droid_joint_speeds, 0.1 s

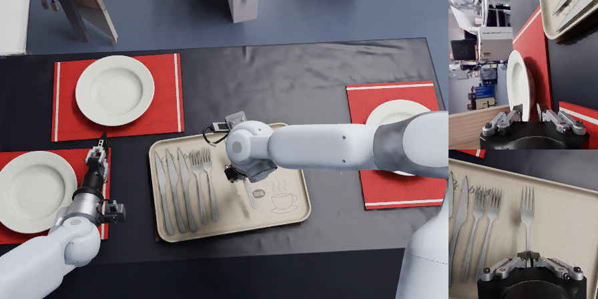R joints -133 -71 80 97 166 -26 45, 466 -52 66, 12 -1 -99, 25 -97 4, 7. L joints -4 -27 81 -97 -2 27 -28, 607 279 61, 92 -16 -34, -34 7 -94, 25. Camera 103 38 1225, 35 -4 -93, -12 -99 0

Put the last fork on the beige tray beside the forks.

[-0.77, -0.06, 0.90, -0.17, 0.02, 0.45, 0.77, 1.00, 0.00, 0.00, 0.00, 0.00, 0.00, 0.00, 0.00, 0.71]
